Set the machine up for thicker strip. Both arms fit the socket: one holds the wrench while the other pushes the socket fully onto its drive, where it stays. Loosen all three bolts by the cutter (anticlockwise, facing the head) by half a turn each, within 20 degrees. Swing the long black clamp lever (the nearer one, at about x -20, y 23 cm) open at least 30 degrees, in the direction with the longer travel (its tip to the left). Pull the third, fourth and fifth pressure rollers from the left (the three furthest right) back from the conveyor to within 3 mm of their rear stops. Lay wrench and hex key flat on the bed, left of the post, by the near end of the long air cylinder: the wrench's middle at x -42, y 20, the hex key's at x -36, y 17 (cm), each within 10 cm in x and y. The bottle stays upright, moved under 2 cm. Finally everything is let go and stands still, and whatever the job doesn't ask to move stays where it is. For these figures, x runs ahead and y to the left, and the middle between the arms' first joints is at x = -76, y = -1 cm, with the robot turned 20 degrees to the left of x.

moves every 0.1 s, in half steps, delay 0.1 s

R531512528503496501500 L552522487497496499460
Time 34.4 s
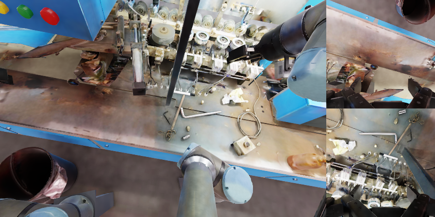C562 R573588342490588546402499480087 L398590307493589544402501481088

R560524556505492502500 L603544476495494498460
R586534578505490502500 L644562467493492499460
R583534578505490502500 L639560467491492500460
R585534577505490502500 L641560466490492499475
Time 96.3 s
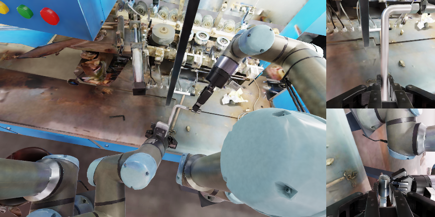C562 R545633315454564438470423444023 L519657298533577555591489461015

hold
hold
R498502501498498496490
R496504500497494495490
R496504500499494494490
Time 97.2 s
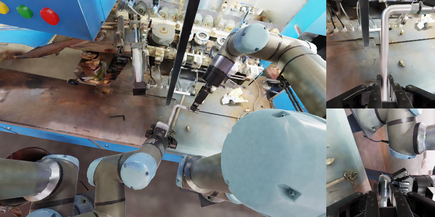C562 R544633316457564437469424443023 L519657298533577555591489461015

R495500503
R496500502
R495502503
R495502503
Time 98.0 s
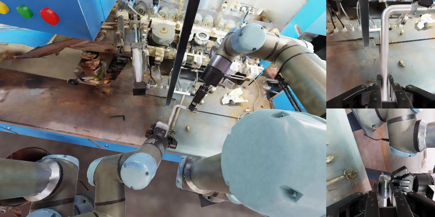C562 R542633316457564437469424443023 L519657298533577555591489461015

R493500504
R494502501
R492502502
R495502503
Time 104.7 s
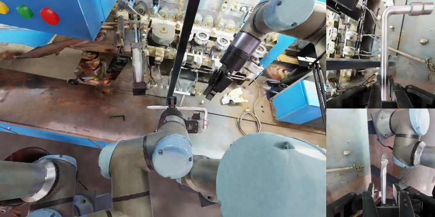C562 R551614320461577449486440421040 L522626316513570570501571429015

R435478501517502493500 L506444531522542549490
R435484506508492482500 L504462520514528529490
R437496505503480471500 L501482511507512512490
R457516496498482476500
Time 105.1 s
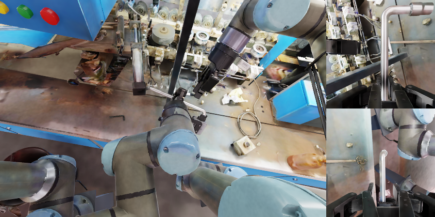C562 R540611320468583454484448416040 L522618320512565575468574441015

R478526489499492489500
R496520489
R497508495
hold
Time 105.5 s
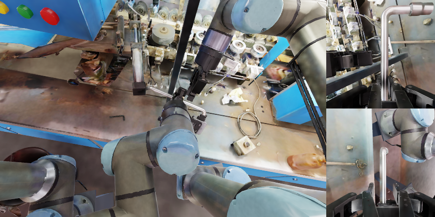C562 R536614319478585452485448416040 L522618320512564576468575442015

hold
R495508496
R493518492
R492524489
R492522489
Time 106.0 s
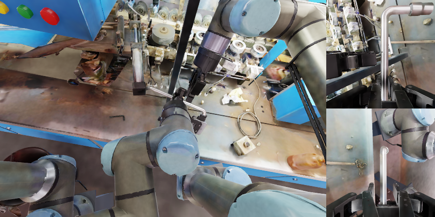C562 R535616318478585452485448416040 L522618320512564576468575442015

R492518489
R494518489
R495516491
R495516491
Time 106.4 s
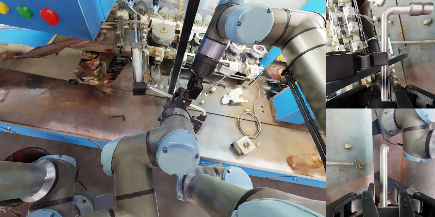C562 R534620316478585452485448416040 L522618320512564576468575442015

R497510495
R498504496
hold
hold
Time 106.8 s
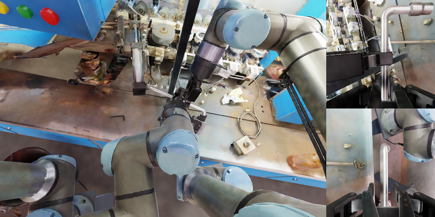C562 R533621315478585452485448416040 L522618320512564576468575442015

R500500500500502500460
R500500500500502500460
R500500500500502500460
R500500500500500500475
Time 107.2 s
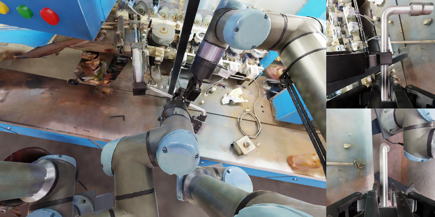C562 R533621315477585452484448416020 L522618320512564576468575442015

R500500500500500500485
R500500500500500500485
R500500500500500500485
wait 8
L500500500500500500530
L500500500500500500530
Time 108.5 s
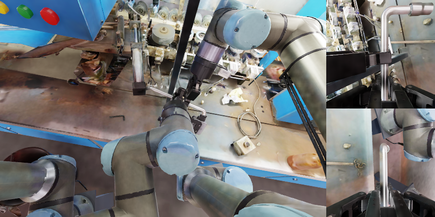C562 R533621315477585452484448416015 L522618320512564576468575442015

L500500500500500500530
L500500500500500500521
L500500500500500500510
hold
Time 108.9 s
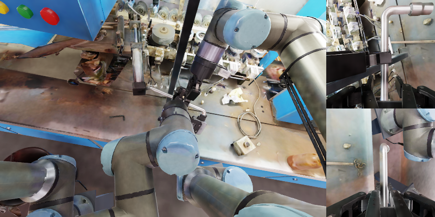C562 R533621315477585452484448416015 L522618320512564576468575442045

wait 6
L497486481
L494470464
L494458451
L494456451
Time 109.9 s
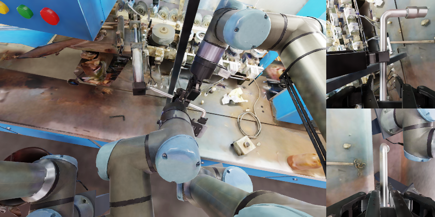C562 R533621315477585452484448416015 L521615316512564576468575442045

L494458451
L494456451
L497472470
L500486487
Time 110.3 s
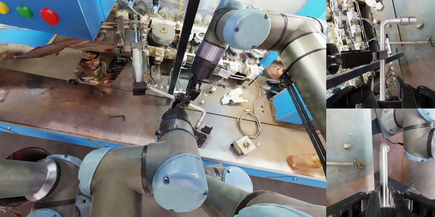C562 R533621315477585452484448416015 L520607308512564576468575442045

hold
hold
L487492493494472469460
L476484486492442439460
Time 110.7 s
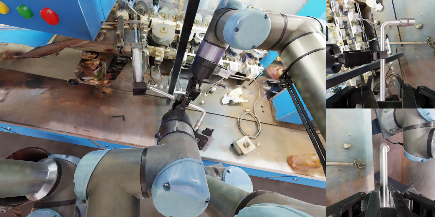C562 R533621315477585452484448416015 L520607307512564576470575441045

L466478480488420415460
L469478481490420414470
R520472491523484497490 L467478481490422414485
R538444482546468493490 L466478480490422414500
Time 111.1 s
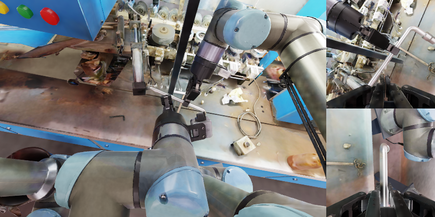C562 R533621315478585453485449415015 L515603304508564576536569438002

R552422474563456491490 L464478483491422416500
R549422473561458490490 L462480484490422414500
R551422477559456491490 L459482488493422415500
R553422480557454492490 L457482492493422415500
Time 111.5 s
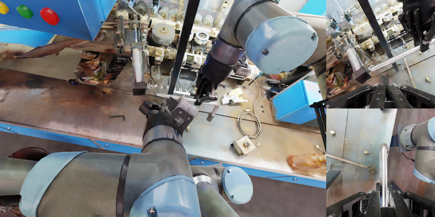C562 R542608311491598482506483402015 L508599301505565576589531467000

R552432499548444497490 L452484499494422414500
R552440515538438498490 L446486505494422414500
R549456539522430499490 L439488510497420415500
R547462549513428500490 L436490512496420418500
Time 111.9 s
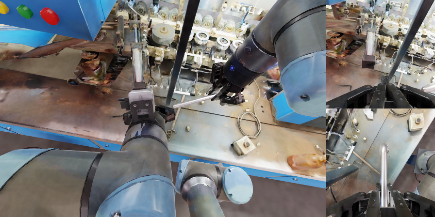C562 R551596311494600508541510409015 L499596301504566575596478515000

R544472560505426502490 L433490516498420417500
R544476560501426502490 L433490516498420417500
R544478565500424500490 L440492519499420414500
R543478563500424500490 L444494519499422414500
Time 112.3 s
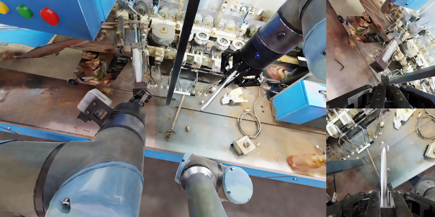C562 R559591321490599508577513438015 L488594303500566575554436556000

R543476563500424500490 L452498524500424411500
R543476563500426500490 L459500525500426411500
R541476567500426500490 L466504530500428409500
R539478568500426500490 L472504531503430409500
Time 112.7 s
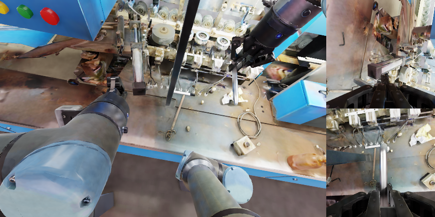C562 R567587333487599503597513480015 L480593308501566575483426565000

R522482579500424500490 L473506535505430409500
R511484587500424500490 L476506536505430409500
R480490609500424500490 L478510544504432407500
R461492621500426500490 L479512550506432406500
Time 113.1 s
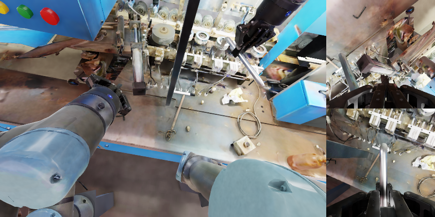C562 R570584348487599496595513527015 L475594314505562578421454541000

R443496634500426500490 L482518571507442421500
R444496635500426500490 L486522587508452436500
R442498636500426500490 L491528601509476466500
R441498635500426500490 L495530600508490486500
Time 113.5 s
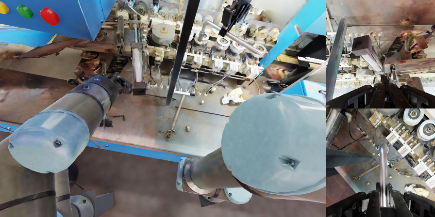C562 R561583371490599491573513568015 L473597327506556583400497509000

R431500620500440500490 L498530601507500501500
R421504607500452500490 L501530602507500501500
R411508578500476500490 L502528604509500500500
R405512559500488500490 L502528604509500500500
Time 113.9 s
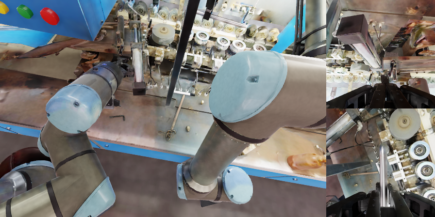C562 R548583392494599488544513589015 L472602346506551586400500506000

R399514541500502500490 L501528602509500500500
R398514539 L501526602509500500500
R407520535 L499518564
R415528533500502500490 L499508528
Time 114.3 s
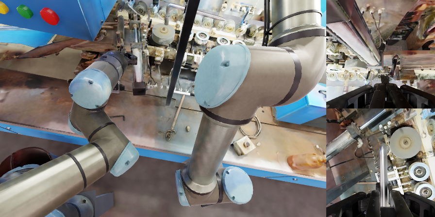C562 R531585401494599489543513589015 L473607364506546589400500506000

R441542521500500500490
R458550516500496500490
R475556509500494500490
R477552508500492500490
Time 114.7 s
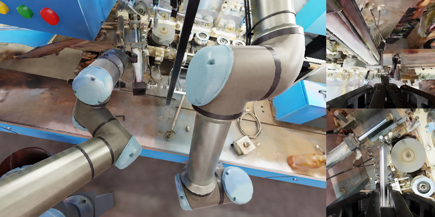C562 R520593405494599488542513590015 L473607366506545589400500506000

R487534505
R494512501
hold
hold
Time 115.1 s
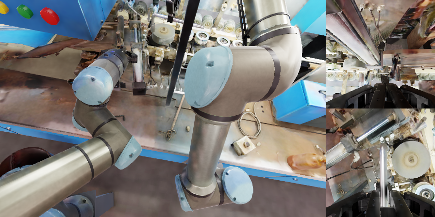C562 R518599406495599488539513591015 L473607366506546589400500506000

hold
L503508519
L504516537
L505520552
L504520550
L499518544
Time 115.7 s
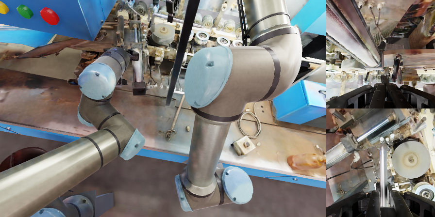C562 R518598406495599488539513591015 L473610372506546589400500506000

L492516536
L482508521
L476504511
L472502504
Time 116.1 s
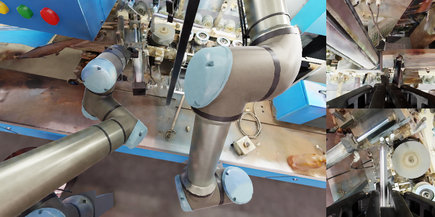C562 R518598406495599488539513591015 L472613377506546589400500507000

L471502502
L471500502
L471500502
L471502502
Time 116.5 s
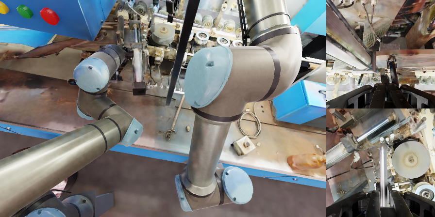C562 R518598406495599488539513591015 L467613377506546589400500507000

L471502502
L470502503
L470500503
L480500502
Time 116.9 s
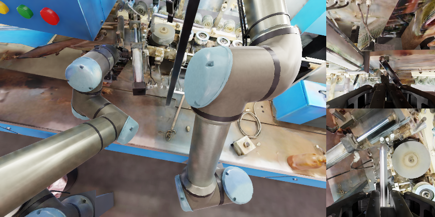C562 R518598406495599488539513591015 L462613378506546589400500507000

L491498500
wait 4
L508494493
L516488487
L523484483
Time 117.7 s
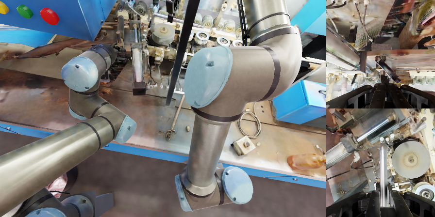C562 R518598406495599488539513591015 L461613377506546589400500506000

L523484483
L529478491503502501500
L535472497506504499500
L539464508511506499500
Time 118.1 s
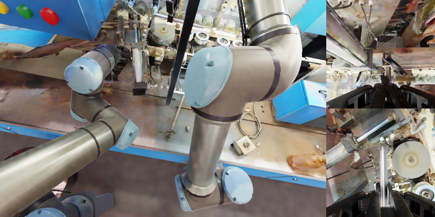C562 R518598406495599488539513591015 L465609375506545589400500507000

L542462514512508498500
L544460517513508500500
L544460517512508498500
L543460516512508498500
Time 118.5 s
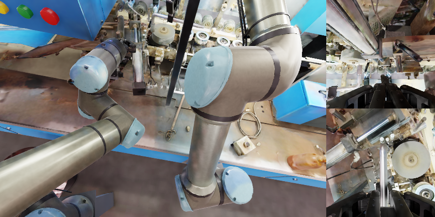C562 R518598406495599488539513591015 L473602377510538592401500511000

L541460516512508498500
L528476510509504500500
L515490506
hold
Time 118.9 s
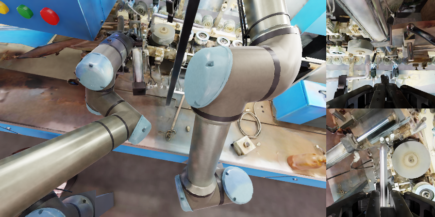C562 R518598406495599488539513591015 L478596379514532594401500515000

hold
hold
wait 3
L500500500500500500540
L500500500500500500540
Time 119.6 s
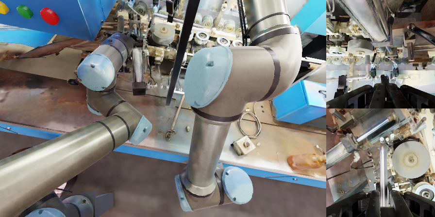C562 R518598406495599488539513591015 L479597379514531594401500515000

L500500500500500500540
L500500500500500500540
L500500500500500500535
L500500500500500500523
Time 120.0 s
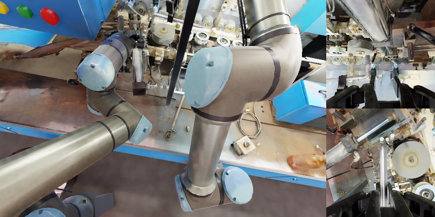C562 R518598406495599488539513591015 L479597379514531594401500515042

L500500500500500500512
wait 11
R489504501
R477510503502498499490
R468514504503496501490
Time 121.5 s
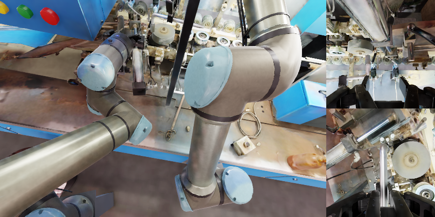C562 R517598406495599488539513591015 L479597379514531594401500515060

R468518504503494501490
R468518504
R466516505502494499490
R477516503
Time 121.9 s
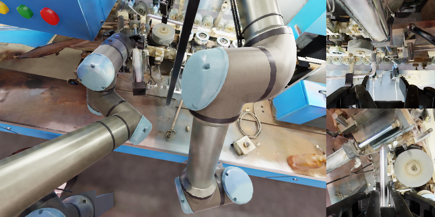C562 R511601406495599490536512592015 L479597379514531594401500515060

R486514503
R496512502
R498506501
R500506500
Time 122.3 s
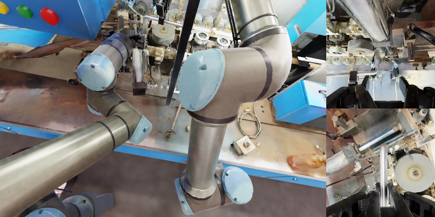C562 R509602406495599490535511593015 L479597379514531594401500515060

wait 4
R500504500
R500506500
R500506500
R500504500
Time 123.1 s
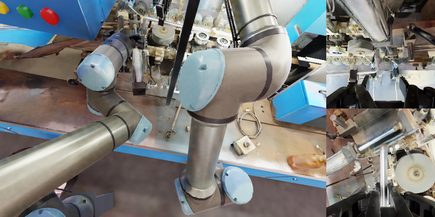C562 R509604406495599490535511593015 L479597379514531594401500515060

R500502500
R500502500
R500502500
hold
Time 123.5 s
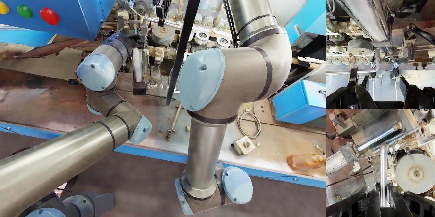C562 R509605407495599490535511593015 L479597379514531594401500515060

R499502498
R499502498
R499504498
R502504499
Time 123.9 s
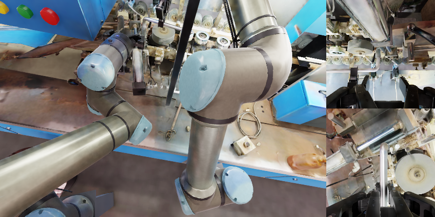C562 R509606407495599490535511593015 L479597379514531594401500515060

hold
R500502500
R500502500
R502502512501482502490
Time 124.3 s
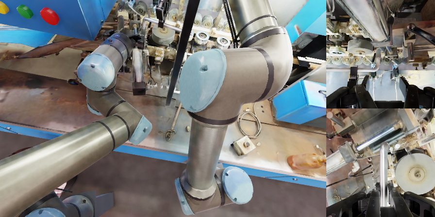C562 R509606407495599490535511593015 L479597379514531594401500515060

R504502525499466503490
R506500536498452501490
R508500536500454500490
R506500536500454500490
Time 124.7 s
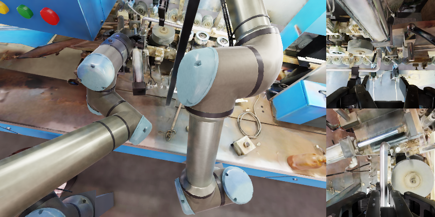C562 R509606411497599489515512598015 L479597379514531594401500515060

R502502533500454500490
R499500535500454500490
R496500534500452500490
R496498523500470500490
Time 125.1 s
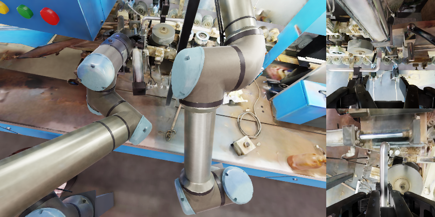C562 R510606417500599489486511598015 L479597379514531594401500515060

R499500510500486500490
R501496490500510500490
R503490485500520500490
R502484483500522500490
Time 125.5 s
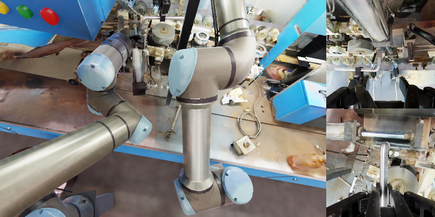C562 R509607418501599488480512597015 L479597379514531594401500515060

R503482489500516500490
R501480490500512500490
R502478492500512500490
R501484472501538502490
